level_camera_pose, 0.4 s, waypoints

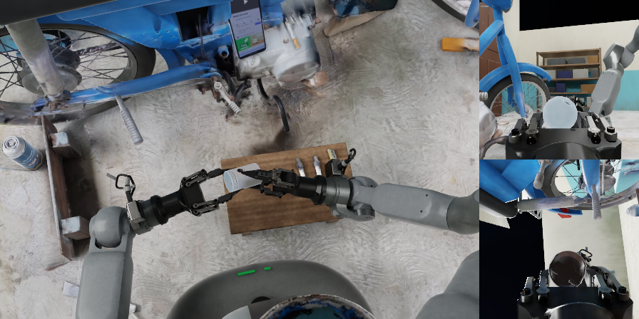R 9 1120 280, -96 -27 9, -28 96 -10, 49. L -12 1113 272, 93 -14 34, 35 0 -94, 49. Camera 1483, 0 96 28, 100 0 0
R502780320404473509472596490049 L497778318593486534535500406049

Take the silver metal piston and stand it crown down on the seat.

R502780320404473509472596490007 L497778318593486534535500406076
